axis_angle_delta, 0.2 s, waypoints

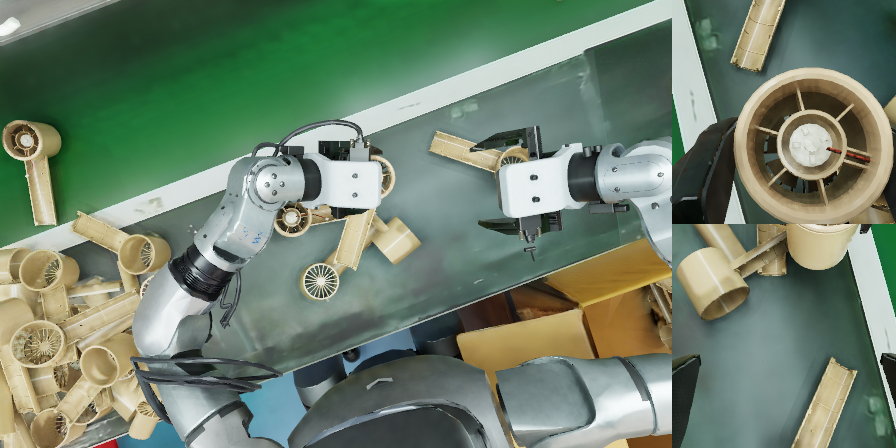R 204 -189 177, 20 59 -78, 98 -20 9, 80. L 259 -78 117, -17 -76 -63, -92 35 -17, 56. Camera 222 -10 699, -1 0 -100, -33 -94 0

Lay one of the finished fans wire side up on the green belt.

right position: 0.2 1.1 0.7; rotation: 0.65 0.24 -0.72 11.8; gripper: 8.0
left position: 0.0 0.0 0.1; rotation: -0.60 0.68 -0.42 0.5; gripper: 3.7
